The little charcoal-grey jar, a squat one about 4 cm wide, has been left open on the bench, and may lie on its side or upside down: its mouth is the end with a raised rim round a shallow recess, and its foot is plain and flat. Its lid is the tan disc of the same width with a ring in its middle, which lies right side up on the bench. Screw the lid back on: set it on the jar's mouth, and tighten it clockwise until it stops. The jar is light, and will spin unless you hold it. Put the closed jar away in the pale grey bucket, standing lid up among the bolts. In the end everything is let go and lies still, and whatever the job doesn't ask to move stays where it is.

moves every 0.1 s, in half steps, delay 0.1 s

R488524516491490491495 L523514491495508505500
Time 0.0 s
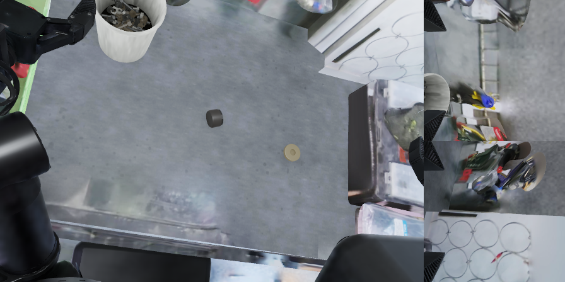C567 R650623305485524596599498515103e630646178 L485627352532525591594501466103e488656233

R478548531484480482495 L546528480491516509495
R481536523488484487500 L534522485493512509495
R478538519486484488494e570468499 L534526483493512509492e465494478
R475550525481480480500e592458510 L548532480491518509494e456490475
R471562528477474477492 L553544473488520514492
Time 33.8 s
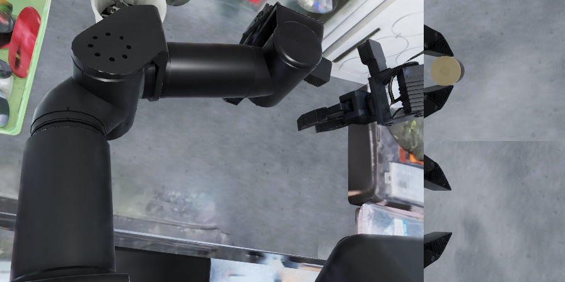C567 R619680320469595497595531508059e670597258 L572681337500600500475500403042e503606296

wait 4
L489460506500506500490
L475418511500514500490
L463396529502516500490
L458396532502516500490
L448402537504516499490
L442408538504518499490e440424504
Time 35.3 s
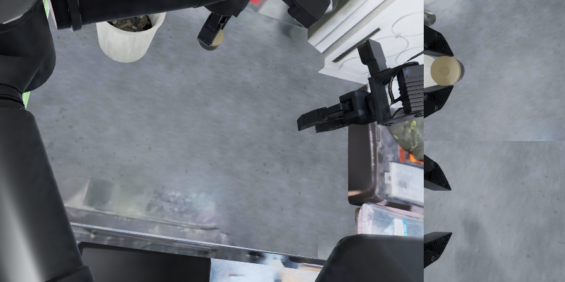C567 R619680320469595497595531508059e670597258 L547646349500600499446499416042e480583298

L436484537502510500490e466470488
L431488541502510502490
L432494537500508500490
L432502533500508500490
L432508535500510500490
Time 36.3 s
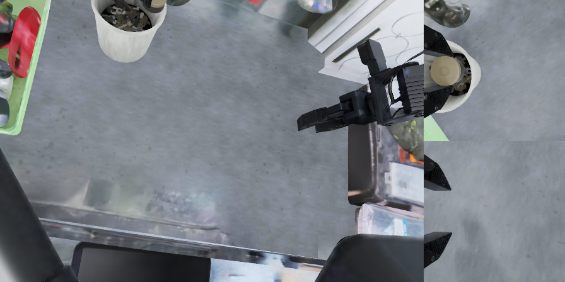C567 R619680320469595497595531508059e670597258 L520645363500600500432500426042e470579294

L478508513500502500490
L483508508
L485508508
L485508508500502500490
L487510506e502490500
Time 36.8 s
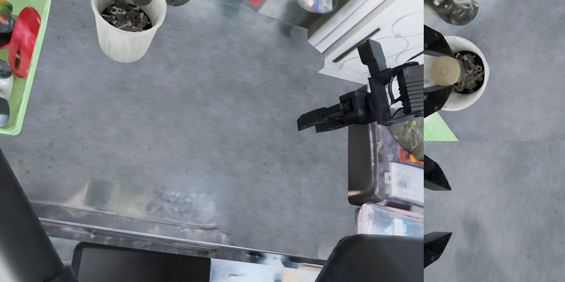C567 R619680320469595497595531508059e670597258 L515646366500600500431500428042e470579294

L489510506e502488500
L485502508500502502490
L495498507
hold
hold
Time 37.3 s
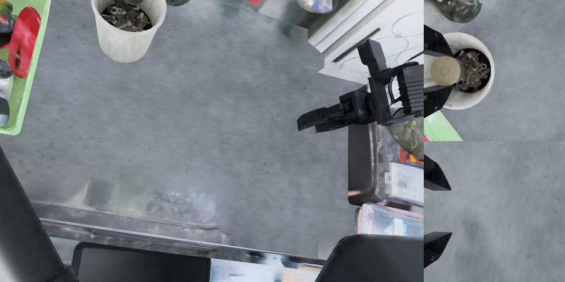C567 R619680320469595497595531508059e670597258 L512647367500600500430499429042e470578294

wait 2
L496530501
L492560503
L490562499
L496562497
L500564498
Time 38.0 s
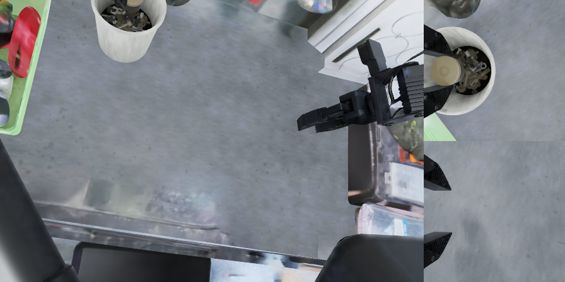C567 R619680320469595497595531508059e670597258 L511656368500600500430500429042e471581294

L499566494
L499540496
L499532496
L500532500
L499534496
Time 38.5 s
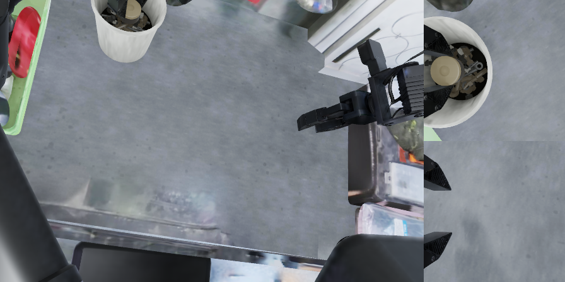C567 R619680320469595497595531508059e670597258 L511667368500600500430500429042e472586295

L500528498
L500522498
L500520498
L500520498
L500520498
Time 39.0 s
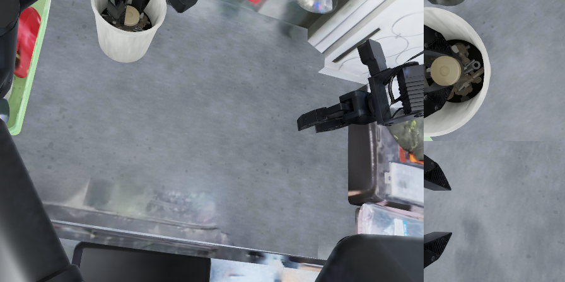C567 R619680320469595497595531508059e670597258 L511672368500600500430500429042e473588295

L500518498
L500514498
L500510498
L500506500
hold
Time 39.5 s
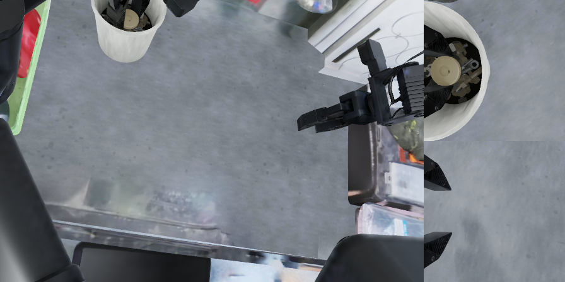C567 R619680320469595497595531508059e670597258 L511675368500600500430499429042e473589295

hold
hold
hold
hold
hold
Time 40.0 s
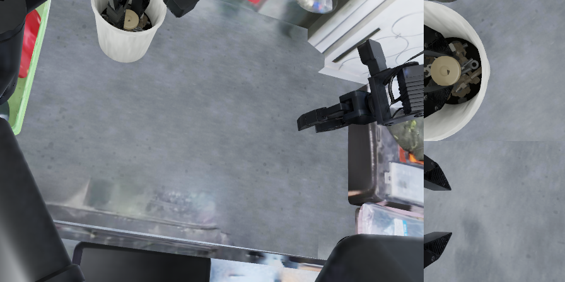C567 R619680320469595497595531508059e670597258 L511675368500600500430499429042e474589295

L500500500500500500514
L500500500500500500512
L500500500500500500511
hold
hold
hold
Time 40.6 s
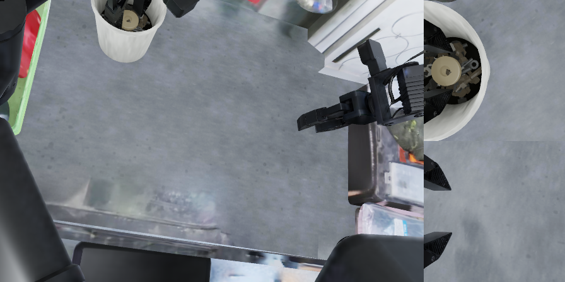C567 R619680320469595497595531508059e670597258 L511675368499600500430499429054e474589295

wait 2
L500480500
L500460500
L501420504
L501392504
L501378508
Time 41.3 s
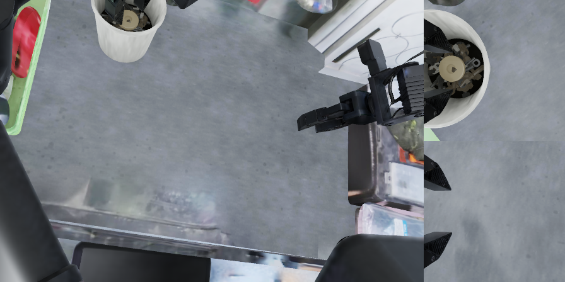C567 R619680320469595497595531508059e670597258 L511665367499600498430498429054e472586295

L501378506
L499424506
L501470506
hold
hold
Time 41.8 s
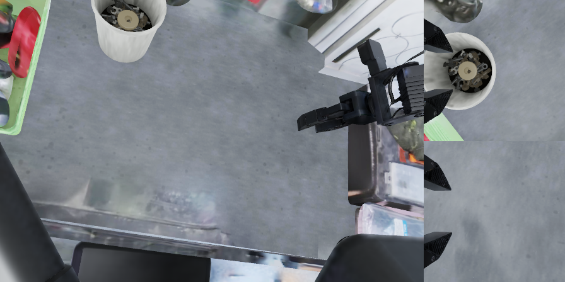C567 R619680320469595497595531508059e670597258 L512648368500600500430499429054e470578294

hold
hold
hold
hold
hold
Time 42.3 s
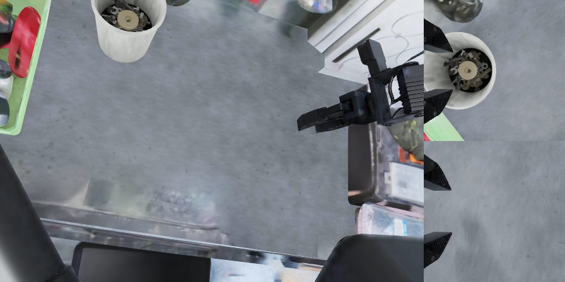C567 R619680320469595497595531508059e670597258 L511647368500600500430499429054e470578294

hold
hold
hold
hold
hold
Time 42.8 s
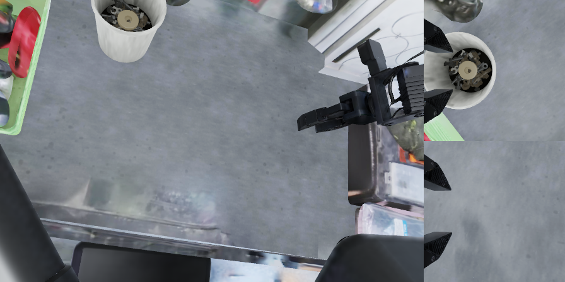C567 R619680320469595497595531508059e670597258 L511647368500600500430499429054e470578294

done
